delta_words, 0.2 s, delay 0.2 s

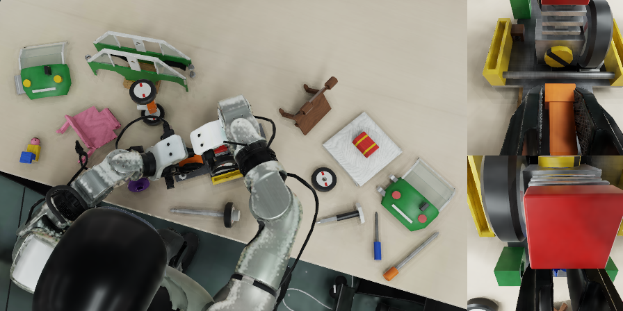R 13 888 303, 6 100 0, -28 2 96, 12. L -74 901 276, 83 50 25, 29 1 -96, 22. Camera 928, 0 95 30, 100 0 0

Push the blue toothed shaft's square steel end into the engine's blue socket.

R left 8 near 3 tipaway 0 close 12 L close 22
